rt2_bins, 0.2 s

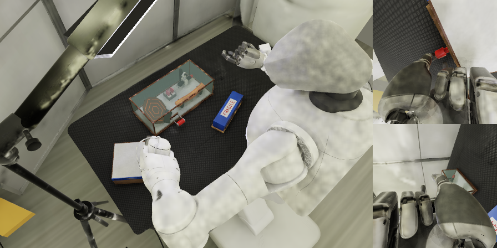R 496 -143 233, 99 7 -11, -1 -78 -62, 34, tips -42 -76 200, -38 -116 199, -18 -77 99, 1 -78 93, 19 -85 82. L 362 354 37, -2 15 -99, 92 -38 -8, 29, tips -47 79 196, -46 116 197, -21 74 101, -1 77 95, 18 83 84. Camera -48 557 1043, 40 -33 -86, -64 -76 0

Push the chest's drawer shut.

0 128 128 128 128 128 128 159 128 128 128 128 128 128 128 128 128 128 128 128 128 128 128 125 124 132 128 128 128 175 128 127 128 128 128 128 128 128 128 128 128 128 128 128 128
